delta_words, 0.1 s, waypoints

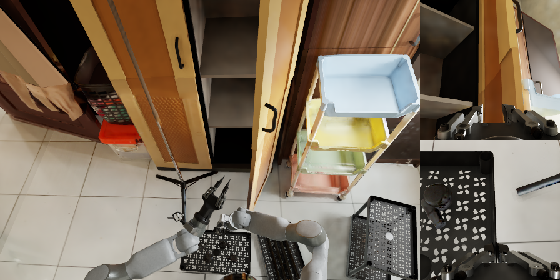R -122 1631 477, -53 85 5, 10 0 100, 4. L -29 1054 508, 56 -49 67, 76 -1 -65, 26. Camera 1839, -7 83 55, 100 9 0

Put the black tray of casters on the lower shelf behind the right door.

R down 1 tipaway 0 close 4 L left 50 down 100 away 10 cw 7 open 1
